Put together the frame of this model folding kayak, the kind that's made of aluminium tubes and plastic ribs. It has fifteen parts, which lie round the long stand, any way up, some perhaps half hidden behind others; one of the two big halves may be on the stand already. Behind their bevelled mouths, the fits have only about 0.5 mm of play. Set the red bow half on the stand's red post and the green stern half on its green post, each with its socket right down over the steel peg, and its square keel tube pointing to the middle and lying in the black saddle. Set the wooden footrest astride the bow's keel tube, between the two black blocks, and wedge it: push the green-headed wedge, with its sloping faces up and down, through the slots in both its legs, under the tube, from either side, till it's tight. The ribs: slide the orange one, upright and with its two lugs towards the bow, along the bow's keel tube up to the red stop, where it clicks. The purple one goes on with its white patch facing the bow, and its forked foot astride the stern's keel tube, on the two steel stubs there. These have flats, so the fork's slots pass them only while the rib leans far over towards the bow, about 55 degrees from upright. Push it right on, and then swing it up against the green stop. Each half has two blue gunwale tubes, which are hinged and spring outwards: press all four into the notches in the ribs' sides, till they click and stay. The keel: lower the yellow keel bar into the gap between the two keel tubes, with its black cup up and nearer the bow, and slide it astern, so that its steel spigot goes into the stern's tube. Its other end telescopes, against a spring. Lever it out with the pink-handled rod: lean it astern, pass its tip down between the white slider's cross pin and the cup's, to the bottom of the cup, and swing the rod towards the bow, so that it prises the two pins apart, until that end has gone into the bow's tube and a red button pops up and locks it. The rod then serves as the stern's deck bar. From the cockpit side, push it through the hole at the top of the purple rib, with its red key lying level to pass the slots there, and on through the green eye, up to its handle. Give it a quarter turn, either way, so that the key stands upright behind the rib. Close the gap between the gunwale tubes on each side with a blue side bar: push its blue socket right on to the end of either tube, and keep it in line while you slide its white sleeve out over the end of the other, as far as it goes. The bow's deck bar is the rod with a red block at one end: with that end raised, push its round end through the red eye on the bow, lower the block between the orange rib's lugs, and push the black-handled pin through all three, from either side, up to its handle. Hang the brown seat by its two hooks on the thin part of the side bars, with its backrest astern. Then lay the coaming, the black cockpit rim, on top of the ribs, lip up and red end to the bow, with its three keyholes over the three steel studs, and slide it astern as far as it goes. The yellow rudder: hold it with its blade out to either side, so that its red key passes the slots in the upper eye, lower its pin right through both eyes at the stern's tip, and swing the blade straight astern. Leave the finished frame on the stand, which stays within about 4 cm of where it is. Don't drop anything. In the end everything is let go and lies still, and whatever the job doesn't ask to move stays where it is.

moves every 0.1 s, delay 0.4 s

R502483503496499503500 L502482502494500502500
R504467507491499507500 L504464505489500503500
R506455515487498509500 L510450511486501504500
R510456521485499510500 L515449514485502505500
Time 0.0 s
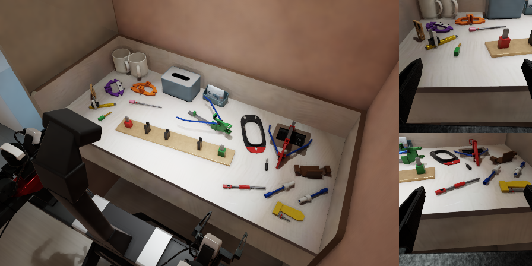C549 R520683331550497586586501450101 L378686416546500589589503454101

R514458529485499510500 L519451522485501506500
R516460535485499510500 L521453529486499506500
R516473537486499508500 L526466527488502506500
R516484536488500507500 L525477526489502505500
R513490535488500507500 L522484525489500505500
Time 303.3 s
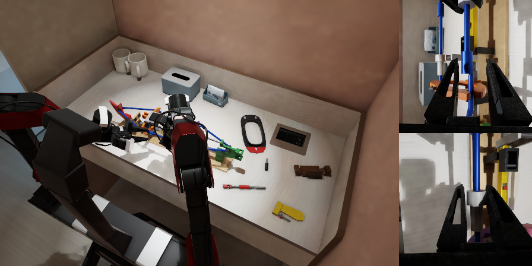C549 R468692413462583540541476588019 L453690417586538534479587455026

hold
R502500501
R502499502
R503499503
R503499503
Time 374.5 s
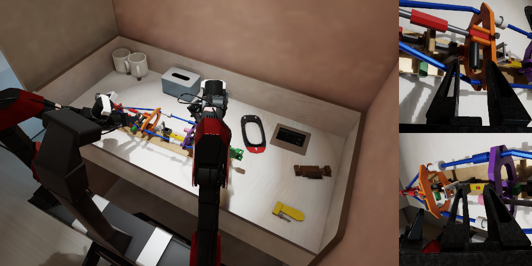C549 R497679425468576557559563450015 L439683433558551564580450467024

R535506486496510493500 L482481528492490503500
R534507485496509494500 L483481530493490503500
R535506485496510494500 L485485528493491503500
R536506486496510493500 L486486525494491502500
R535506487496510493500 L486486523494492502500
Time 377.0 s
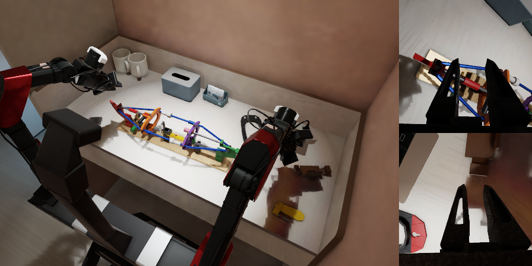C549 R583695395556581517513511402015 L422667456533571563589455504024

R514507497499503498500
R513508497498503498500
R510507498498502498500
R508506499
R506504499
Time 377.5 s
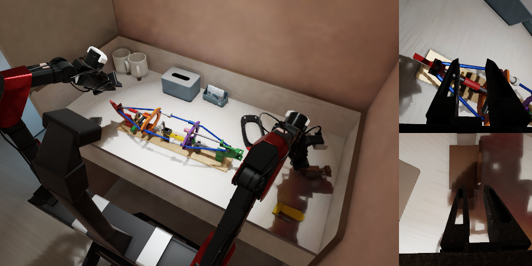C549 R594699391563578507503507400015 L422667456533571563589455504024

R505505498
R504507499
R503508499
R502508499498501501500
R501505499
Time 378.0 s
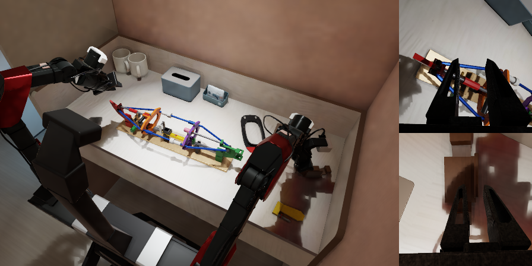C549 R598701391564576506501506400015 L422667456533571563589455504024

R501503500
hold
hold
hold
R503507498
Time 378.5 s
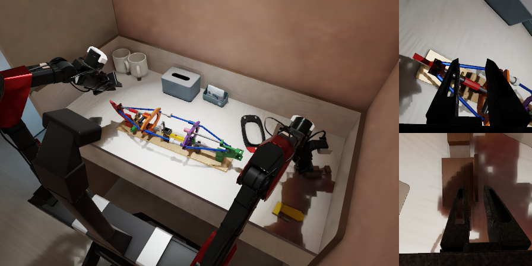C549 R599703391564577504501505400015 L422667456533571563589455504024

R507512498
R506510498
R505511498
R504510500501500500500
R505510500
R503508499
R504507500
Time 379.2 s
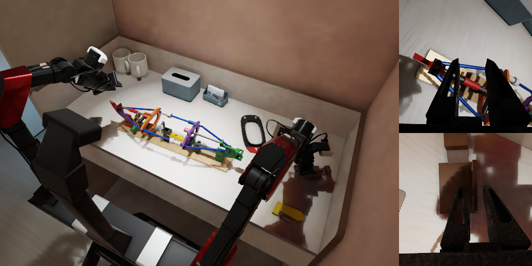C549 R601706390564576504500505400015 L422667456533571563589455504024

R504506501
R504506501
R503505501
R503504501
R502502501
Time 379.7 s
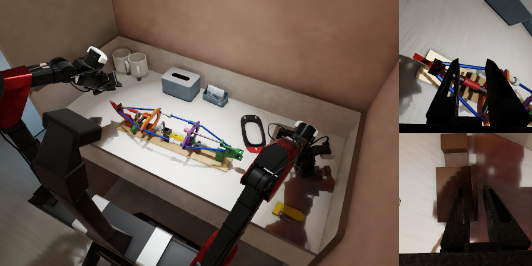C549 R603710390564576504500505400015 L422667456533571563589455504024

hold
hold
hold
R501500501500500500484
R501500501500500500484
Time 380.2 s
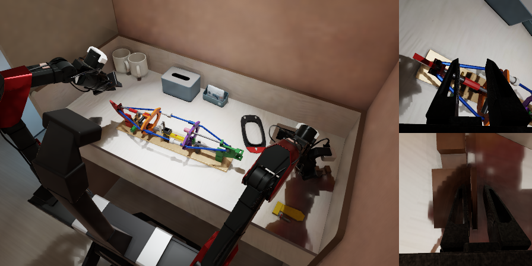C549 R604711390564577504500505400015 L422667456533571563589455504024

R500500500500500500495
hold
hold
R498489502
R496477504501499499496
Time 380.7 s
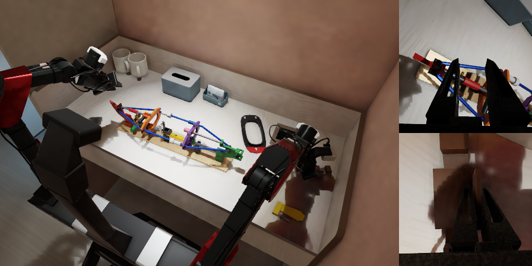C549 R604711390564577504500505400005 L422667456533571563589455504024

R489466510502496498496
R482459516503494497496
R471455523504491497496
R464454525504490497496
R458454524504489497496
R457454523505488497496
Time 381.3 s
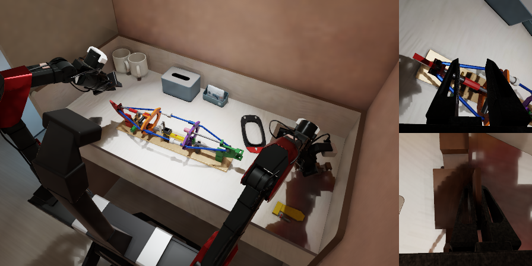C549 R601703392564577506503505400005 L422667456533571563589455504024

R455455520505488497496
R454455517505488497496
R452456514505488497496
R451457511505488497496
R455465510504489498496
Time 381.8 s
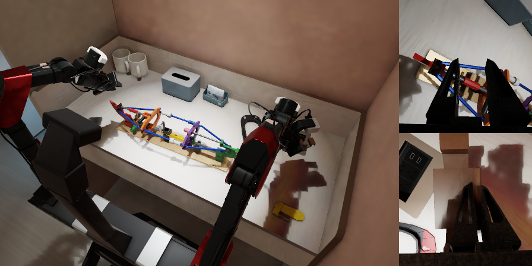C549 R582684402564574522521510403005 L422667456533571563589455504024

R460473509503489498496
R464480509503490499496
R476487505502494500496
R475490506501494500496
R469491509500492499496
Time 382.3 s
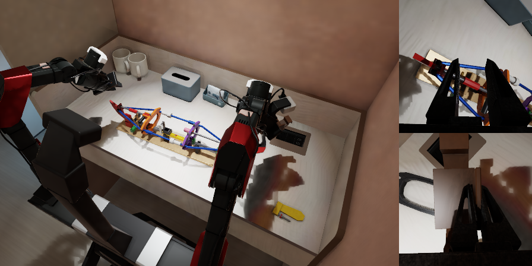C549 R561668408561570537539514409005 L422667456533571563589455504024

R461490512501489499496
R473492508501493500496
R474493506501493500496
R468493507501491500496
R459493509500489500496
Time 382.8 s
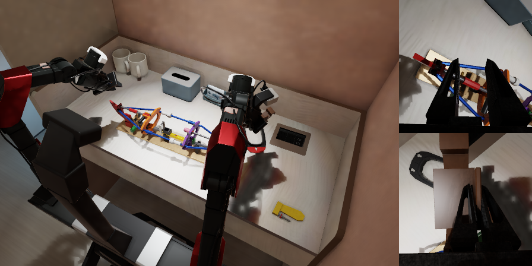C549 R547664411555570546551515415005 L422667456533571563589455504024

R472493505500493499496
R473498507500493500496
R468502509499492500496
R461503511499490500496
R474503508499493500496
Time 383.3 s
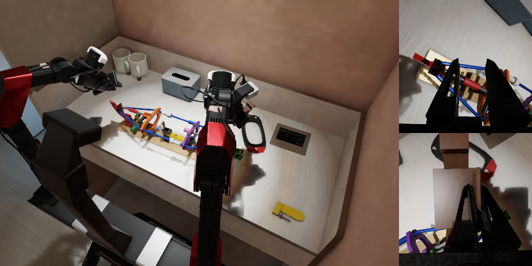C549 R533661415549569553562515423005 L422667456533571563589455504024

R476507508498493500496
R472511511498493499496
R463514514497491499496
R474510510498493500496
R476510509498494500496
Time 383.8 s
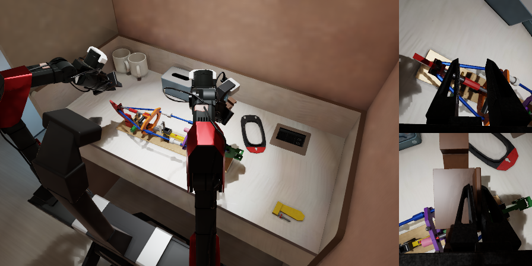C549 R521662418543570557570514430005 L422667456533571563589455504024

R472513509498493500496
R463515511498491499496
R474512508498494499496
R474512507498494499496
R470514507498493500496
